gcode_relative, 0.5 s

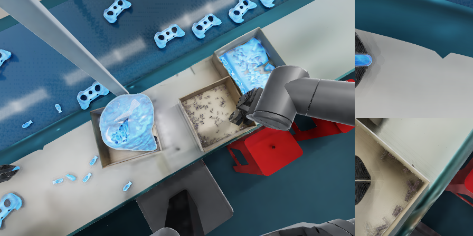R 162 -449 36, -1 0 -100, -58 82 1, 3. L 429 468 31, 5 -20 -98, -97 -24 0, 16. Camera 188 -196 701, 15 -7 -99, -49 -87 -1

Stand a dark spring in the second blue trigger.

T1 G91 G1 X0.0 Y15.5 Z53.4 A-3.3 B4.8 C-28.7 S0.0
T2 G91 G1 X-45.3 Y-65.6 Z30.2 A-0.7 B0.1 C-3.7 S0.4
